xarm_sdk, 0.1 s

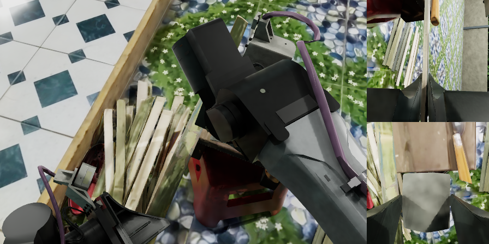R 363 -109 153, 56 -35 -75, -56 -83 -3, 65. L 243 38 66, 51 -82 -25, -14 -37 92, 6. Camera 106 16 602, 52 -7 -85, -13 -99 0
right.set_servo_cartesian([363.1, -109.3, 152.7, -177.7, -41.5, -35.3])
right.set_gripper_position(634)
left.set_servo_cartesian([243.0, 37.5, 65.6, 105.5, -17.5, 27.1])
left.set_gripper_position(54)

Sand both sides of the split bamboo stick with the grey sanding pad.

right.set_servo_cartesian([379.2, -132.2, 130.3, -181.0, -39.6, -29.8])
right.set_gripper_position(501)
left.set_servo_cartesian([246.8, 37.0, 71.2, 110.1, -30.3, 23.7])
left.set_gripper_position(0)
